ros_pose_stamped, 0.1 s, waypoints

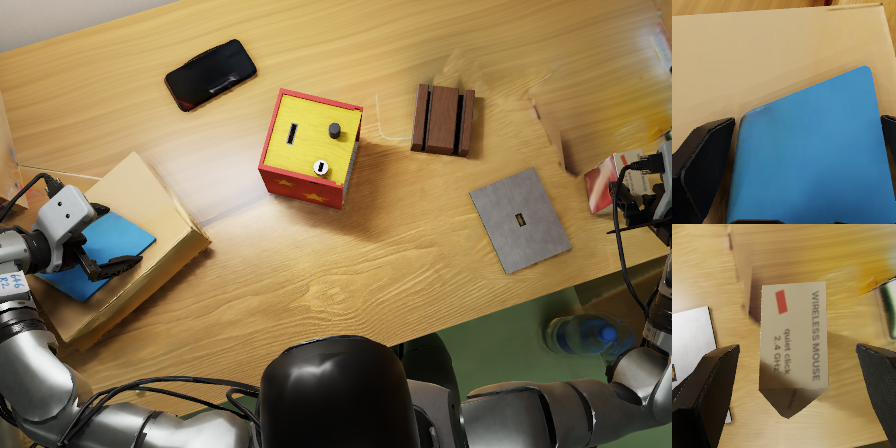R 249 -417 118, 64 -3 -77, -4 -100 1, 63. L 292 278 79, 22 -66 -72, -86 -47 17, 82. Camera 97 10 942, 19 -3 -98, -15 -99 0
right_pose: {position: {x: 0.2486, y: -0.4168, z: 0.1176}, orientation: {x: 0.940, y: -0.016, z: 0.340, w: 0.011}}
right_gripper: {position: 0.0632}
left_pose: {position: {x: 0.2922, y: 0.2784, z: 0.0789}, orientation: {x: 0.814, y: -0.445, z: 0.274, w: 0.255}}
left_gripper: {position: 0.0817}

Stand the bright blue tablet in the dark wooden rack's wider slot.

right_pose: {position: {x: 0.2484, y: -0.4165, z: 0.1177}, orientation: {x: 0.939, y: -0.014, z: 0.342, w: 0.005}}
right_gripper: {position: 0.0644}
left_pose: {position: {x: 0.2922, y: 0.2784, z: 0.0789}, orientation: {x: 0.815, y: -0.440, z: 0.273, w: 0.261}}
left_gripper: {position: 0.0781}
